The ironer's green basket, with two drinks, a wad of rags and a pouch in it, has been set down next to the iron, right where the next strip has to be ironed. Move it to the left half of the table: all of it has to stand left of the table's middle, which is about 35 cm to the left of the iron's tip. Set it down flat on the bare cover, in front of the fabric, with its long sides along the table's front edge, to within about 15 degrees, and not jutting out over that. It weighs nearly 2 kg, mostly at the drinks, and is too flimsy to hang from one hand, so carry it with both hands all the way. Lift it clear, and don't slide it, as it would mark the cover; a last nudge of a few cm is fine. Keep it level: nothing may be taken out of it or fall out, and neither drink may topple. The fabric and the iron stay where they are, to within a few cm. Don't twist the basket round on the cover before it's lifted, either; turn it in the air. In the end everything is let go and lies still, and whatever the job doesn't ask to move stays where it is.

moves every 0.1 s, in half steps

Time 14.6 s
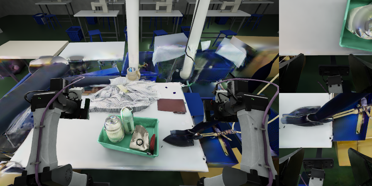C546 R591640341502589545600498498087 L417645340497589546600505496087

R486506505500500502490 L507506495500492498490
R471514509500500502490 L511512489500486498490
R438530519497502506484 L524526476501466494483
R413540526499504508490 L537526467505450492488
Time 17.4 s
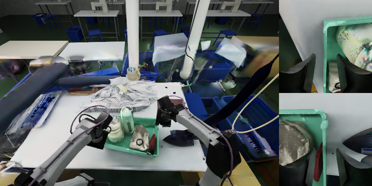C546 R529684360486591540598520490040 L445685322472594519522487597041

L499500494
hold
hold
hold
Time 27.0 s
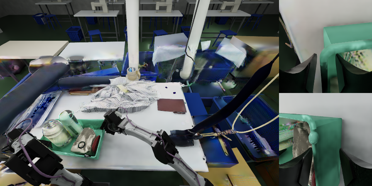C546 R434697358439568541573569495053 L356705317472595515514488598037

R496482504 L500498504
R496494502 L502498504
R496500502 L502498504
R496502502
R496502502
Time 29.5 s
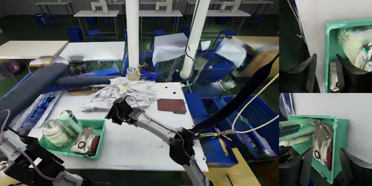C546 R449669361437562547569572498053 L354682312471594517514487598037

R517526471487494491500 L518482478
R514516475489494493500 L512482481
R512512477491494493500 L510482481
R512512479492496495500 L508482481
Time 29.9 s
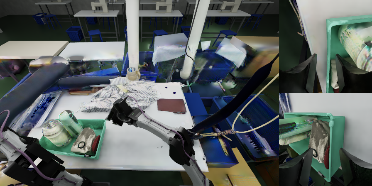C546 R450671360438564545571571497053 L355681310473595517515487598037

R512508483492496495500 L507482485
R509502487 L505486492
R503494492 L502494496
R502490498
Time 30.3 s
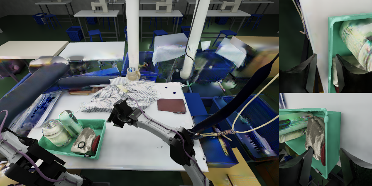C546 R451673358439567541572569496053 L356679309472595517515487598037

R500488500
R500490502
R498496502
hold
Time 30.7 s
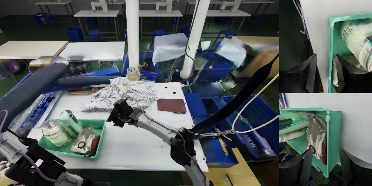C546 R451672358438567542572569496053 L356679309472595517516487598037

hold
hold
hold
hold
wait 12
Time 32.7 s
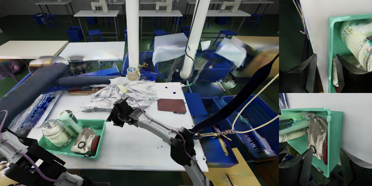C546 R451671358438566542572570496053 L356679309472594517516487598037

done
